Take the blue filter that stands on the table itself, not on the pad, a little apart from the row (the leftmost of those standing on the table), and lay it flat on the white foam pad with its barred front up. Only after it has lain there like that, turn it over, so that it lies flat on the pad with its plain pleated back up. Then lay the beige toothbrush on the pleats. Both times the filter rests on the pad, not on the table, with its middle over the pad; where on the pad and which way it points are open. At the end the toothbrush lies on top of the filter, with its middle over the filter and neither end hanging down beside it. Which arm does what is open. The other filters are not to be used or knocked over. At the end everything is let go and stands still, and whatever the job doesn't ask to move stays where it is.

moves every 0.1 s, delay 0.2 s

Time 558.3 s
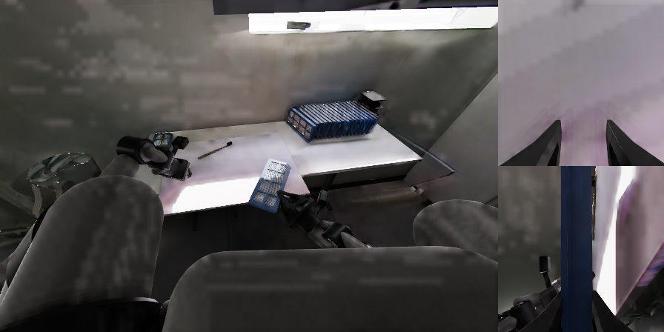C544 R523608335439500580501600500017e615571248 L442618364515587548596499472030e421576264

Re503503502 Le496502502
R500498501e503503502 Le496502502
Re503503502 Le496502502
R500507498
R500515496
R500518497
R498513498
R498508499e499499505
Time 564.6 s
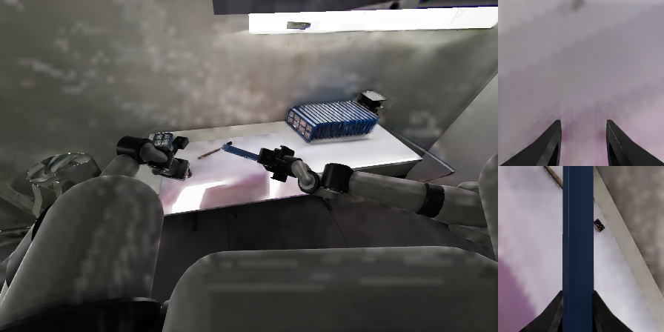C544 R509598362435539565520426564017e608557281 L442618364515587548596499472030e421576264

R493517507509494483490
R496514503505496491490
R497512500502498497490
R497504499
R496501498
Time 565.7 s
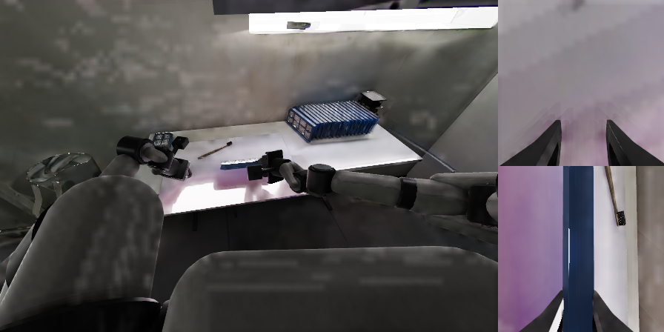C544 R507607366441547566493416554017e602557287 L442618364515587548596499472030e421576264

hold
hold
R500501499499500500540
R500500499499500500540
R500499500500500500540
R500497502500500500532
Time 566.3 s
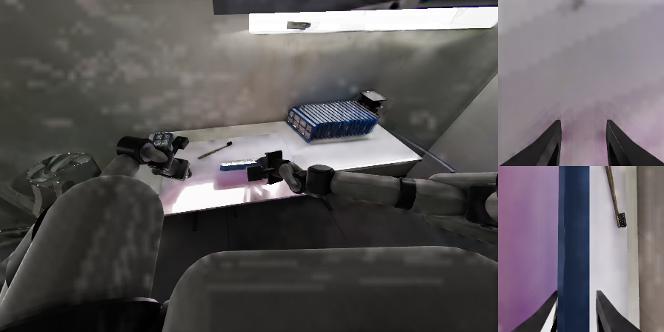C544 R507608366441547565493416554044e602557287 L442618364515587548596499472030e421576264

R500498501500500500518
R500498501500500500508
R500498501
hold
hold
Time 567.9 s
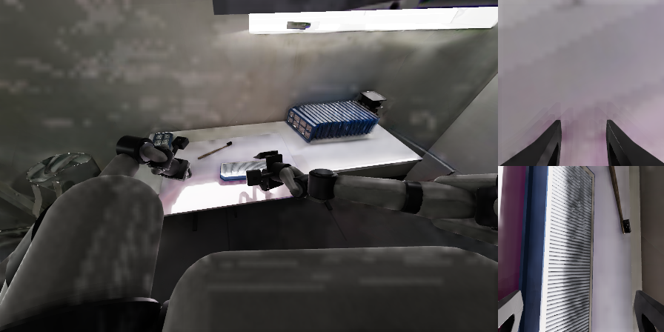C544 R507607359440547565492416554076e606554284 L442617362515588545596497472030e421572268

R549492494500497499500 L524465548503520501500
R561487503500495499500 L525473557504523502500
R572482512501496498500 L529478558503525501500
R572483512501496498500 L535475560504526500500
R557488507500497499500 L536475552504522499500
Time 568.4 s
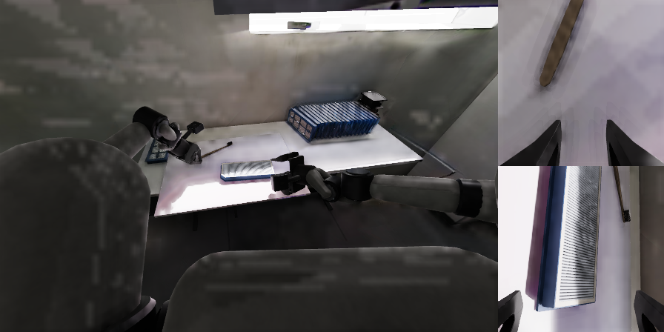C544 R528602355433547558488416553076e614542275 L453611381529589534580497441030e423554284

R544491506500498499500 L532479542503518499500
R522494503 L525485528502512499500
R509497502 L519488519501508500500
R503499501 L513490511501505499500
R502499501 L507490506
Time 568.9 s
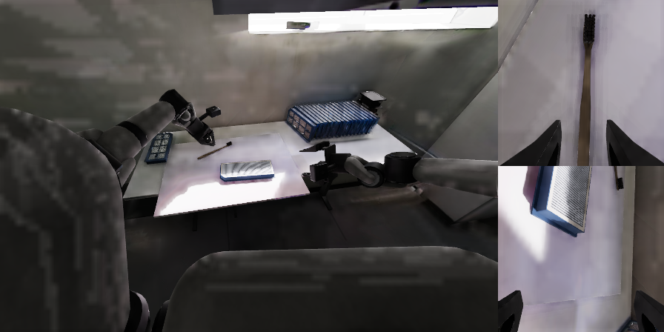C544 R545598358431548555484416552076e618532269 L464607398537589526561498421030e436546299

R502499500 L506489504
R502499500 L505489504
L504489504
L504490504
L504492503
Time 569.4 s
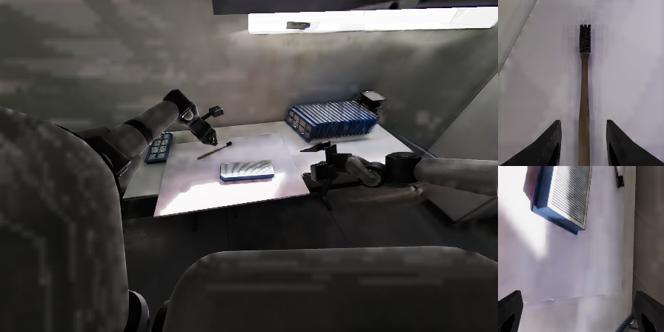C544 R545598358432548555484416553076e618531269 L465607399538589526560498420030e439545300

L503494502
L502495502
L501497501
L501498501
hold
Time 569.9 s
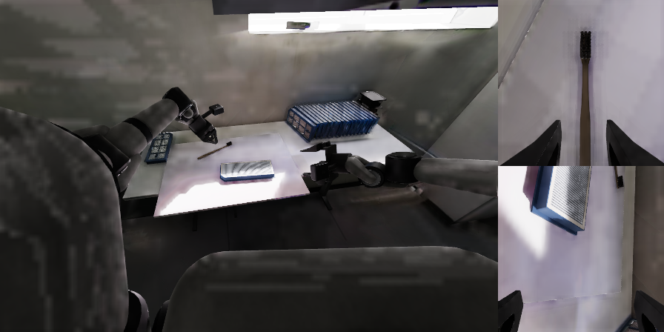C544 R545598358431548555484416553076e618531269 L465605400538589526560498420030e439545301

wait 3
L500508500
L500517499
L499527498
L496536497
L496529498
L498519499
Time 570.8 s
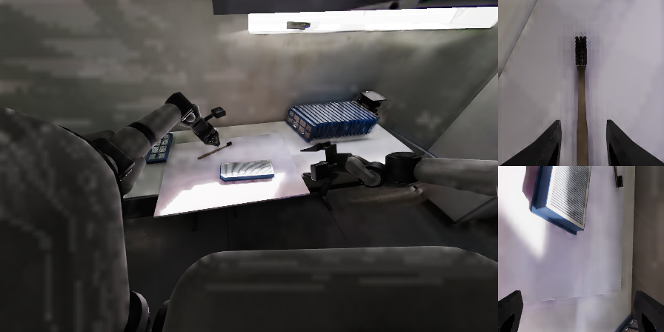C544 R545598358432548555484416552076e618531269 L467612400540588526559498419030e440548301

L498510501
L496507501
L496504501
L496503501
L496503500
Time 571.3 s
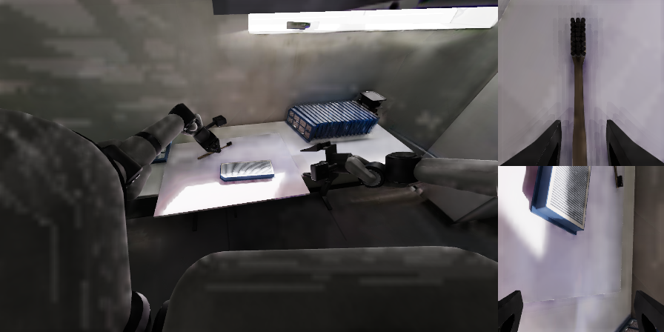C544 R545598358432548555484416552076e618531269 L467617399540588526559497419030e441551301

L496503500
L496503500
L496503500
L497502500
L498501500
hold
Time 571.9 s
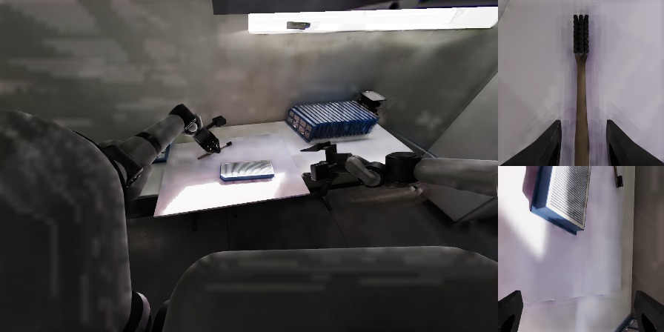C544 R545598358432548555484416552076e618531269 L467618400539588526559498419030e441551301

hold
L499501499500500501470
L499501499500501501470
L501500499500501500485
L501500499500501500491
L502500499499501500491
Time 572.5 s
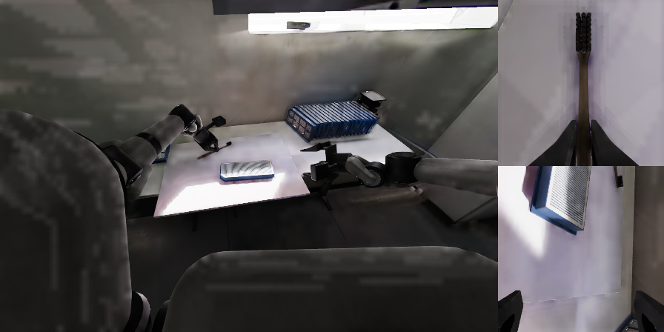C544 R545598358432548555484416552076e618531269 L466618400538588527559499420010e441551301

L502499499500500499492
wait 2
L501489500
L501478500
L504461497
L509447494
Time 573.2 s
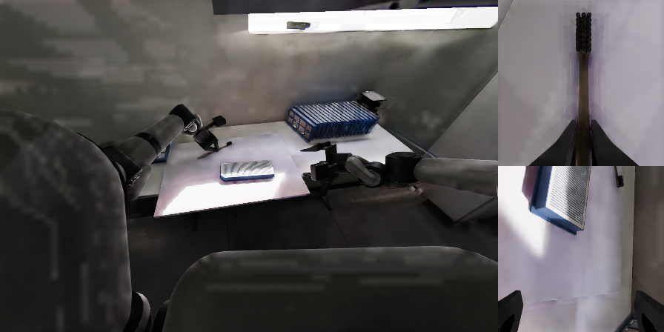C544 R545598358432548555484416552076e618531269 L466616399539588527560498420010e440549300

L524455481501511501492
L536473467501521501492
L544492457499523500492
L544500455499521500492
L545501455500522499492
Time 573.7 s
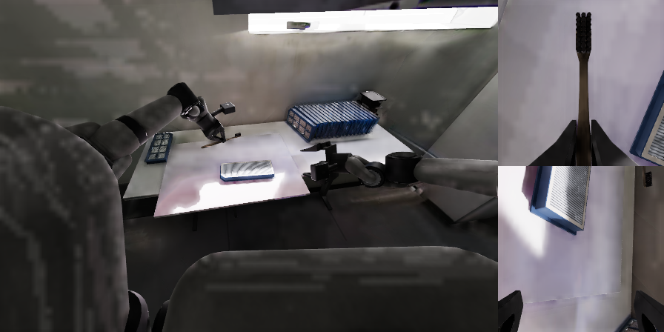C544 R545598358432548555484416552076e618531269 L481600387543588518540500408010e433543296

L547501454500523499492
L534511466499516500492
L523520477500510500492
L510524489500504500492
L506524494
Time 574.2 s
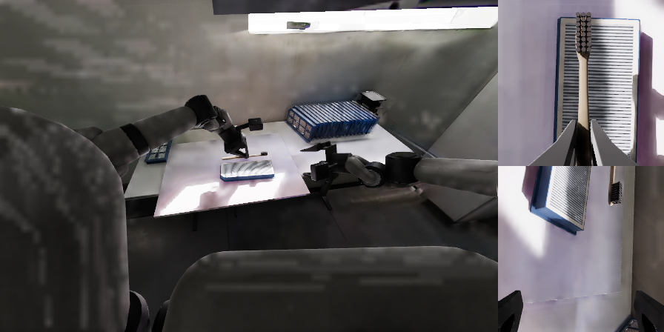C544 R545598358432548555484416552076e618531269 L500605369547588504510499400010e431544294

L502514501
L501508501
L501503501
hold
hold
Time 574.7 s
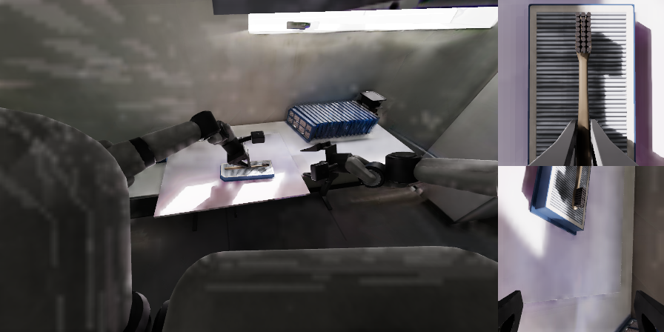C544 R545598358432548555484416552076e618531269 L501612367548588502509498400010e431548293

L501499502
hold
hold
hold
hold
L500499500500500500521
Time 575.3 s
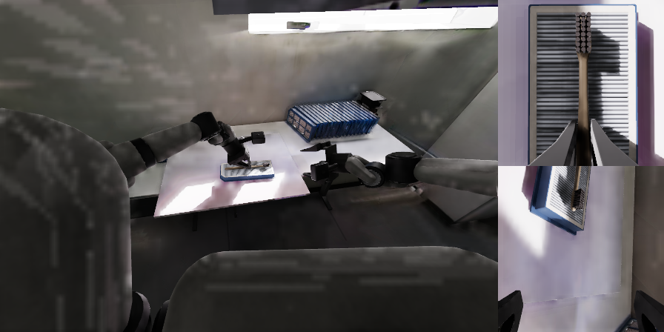C544 R545598358432548555484416552076e618531269 L501613367547588502509498400010e431548293

L500499500500500500521
L500499500500500500516
hold
hold
hold
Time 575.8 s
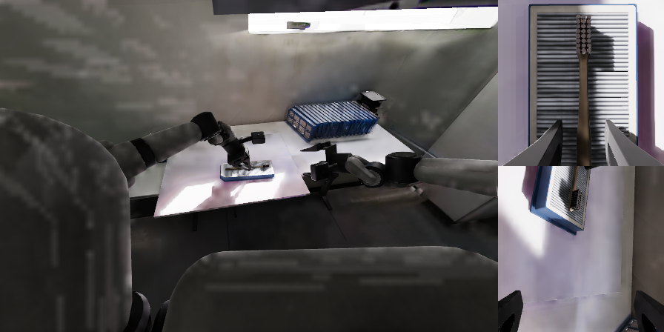C544 R545598358432548555484416552076e618531269 L501613367547588502509498400029e431547293

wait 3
L500492500
L500484500
L495469500
L490456499
L476456499
L468460498
L471472496
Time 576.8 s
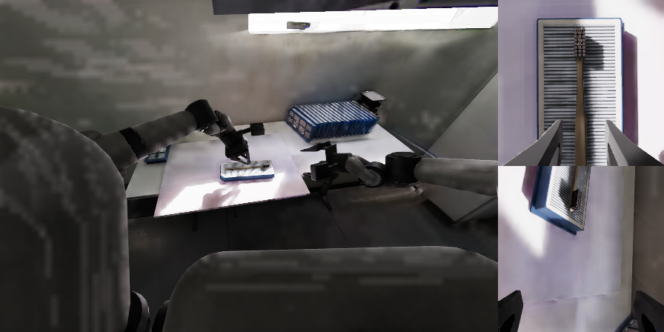C544 R545598358432548555484416552076e618531269 L498599367548588503508499400029e428542291

L479478496
L491486496
L499491498
L501495498
L501496498
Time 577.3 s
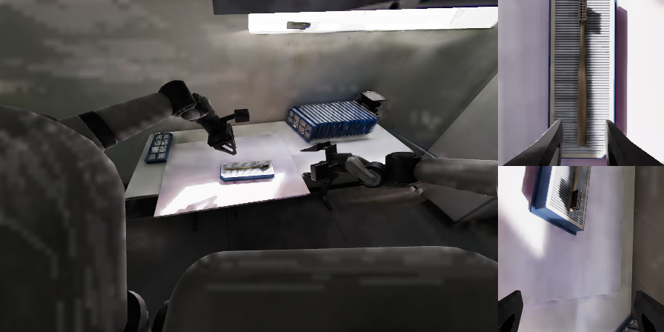C544 R545598358432548555484416552076e618531269 L489592366547588503509499400029e423535287

L501496498
L502496498
L501496499
L500497500
hold
hold
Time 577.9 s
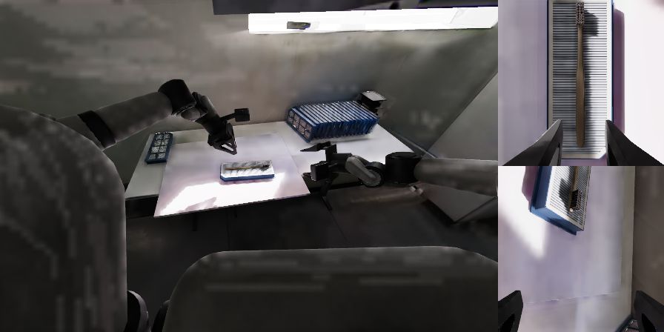C544 R545598358432548555484416552076e618531269 L489591366547588503509498400029e423535287

hold
hold
hold
hold
hold
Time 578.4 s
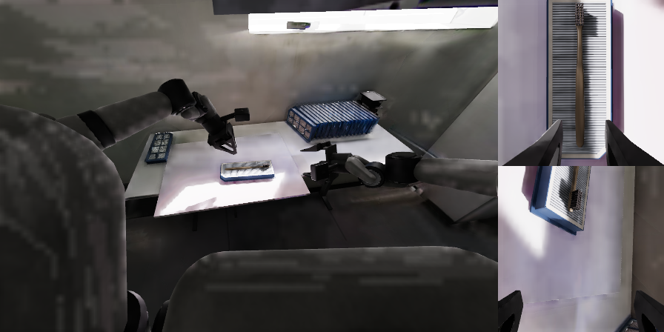C544 R545598358432548555484416552076e618531269 L489591366547588503508498400029e423535287

hold
hold
hold
hold
hold
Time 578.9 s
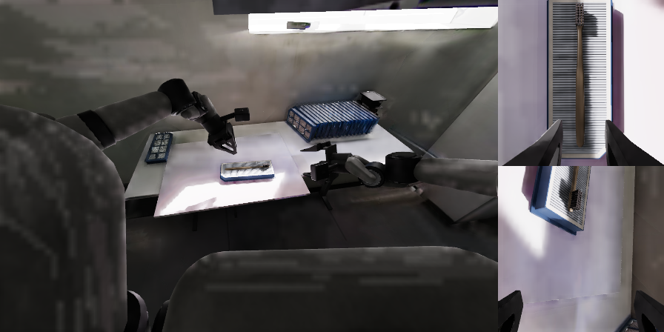C544 R545598358432548555484416552076e618531269 L489591366547588503508498400029e423535287

hold
hold
hold
hold
hold
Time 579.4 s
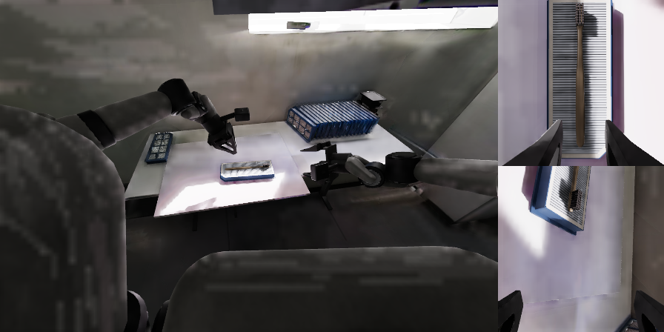C544 R545598358432548555484416552076e618531269 L489591366547588503508498400029e423535287

done
